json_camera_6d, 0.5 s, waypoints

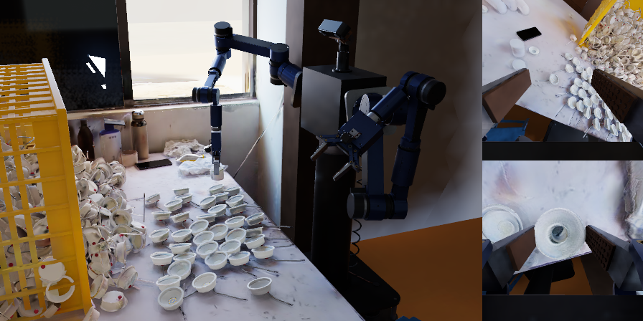R -104 42 2163, -1 94 34, -1 -34 94, 59. L 215 23 1325, -72 70 -2, -61 -61 50, 75. Camera 845, 0 -94 -34
{"right": {"position": [-0.104, 0.042, 2.163], "rotation": [-1.000, -0.001, -0.011, -0.010, -0.338, 0.941], "gripper": 0.059}, "left": {"position": [0.215, 0.023, 1.325], "rotation": [-0.341, -0.368, -0.865, -0.610, -0.614, 0.501], "gripper": 0.075}}

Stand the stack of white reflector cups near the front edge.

{"right": {"position": [-0.080, 0.036, 2.177], "rotation": [-1.000, -0.003, -0.010, -0.008, -0.339, 0.941], "gripper": 0.055}, "left": {"position": [0.215, 0.023, 1.325], "rotation": [-0.341, -0.369, -0.865, -0.610, -0.614, 0.502], "gripper": 0.075}}
